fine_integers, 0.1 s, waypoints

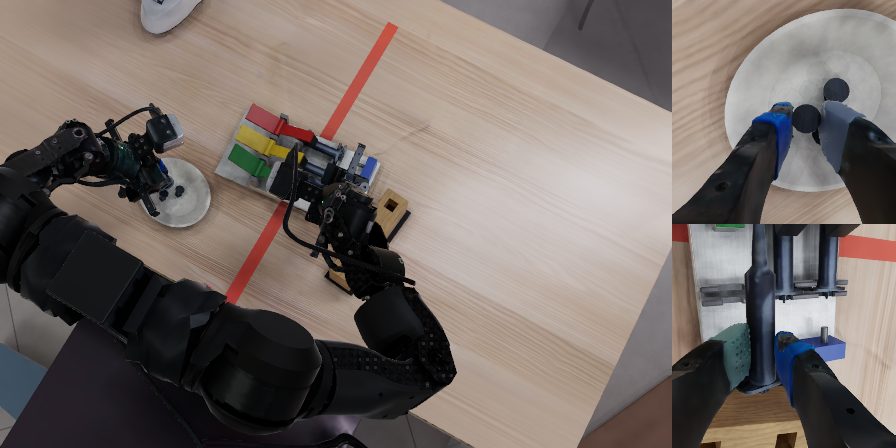R 294 -64 90, 35 34 -88, 92 5 38, 13. L 207 168 37, 29 -32 -90, -54 -83 12, 13. Camera -54 -264 1370, 23 13 -96, 48 -88 0
29447,-6422,8983,20025,22445,7720,1323,20728,16801,3742,27490,-7750,5489,1274

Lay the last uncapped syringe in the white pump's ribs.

29332,-6562,8609,20011,22580,7558,0,20888,16870,3378,27527,-7820,5597,0
